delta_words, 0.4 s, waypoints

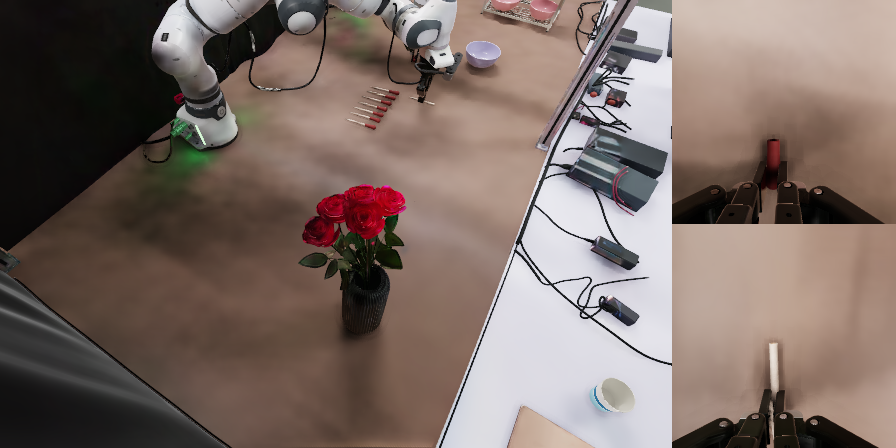R 316 854 1145, 0 100 0, -45 0 -89, 5. L 322 855 1406, -1 100 0, 94 1 -34, 12. Camera 869, 0 83 56, 100 0 0

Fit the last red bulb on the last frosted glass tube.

R left 10 up 93 away 6 tipnear 6 ccw 7 tipright 9 close 5 L left 3 up 91 near 4 tipaway 2 cw 16 tipleft 11 close 12
